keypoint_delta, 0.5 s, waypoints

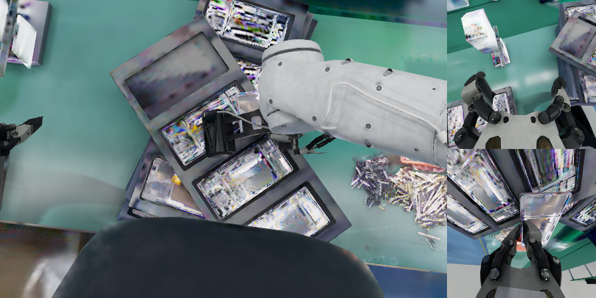R 91 874 187, 0 100 0, -13 0 99, 4. L -344 821 216, 28 60 75, 93 2 -36, 120. Camera 1056, 0 99 17, 100 0 0

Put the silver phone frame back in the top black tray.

R379500550500501514487500500
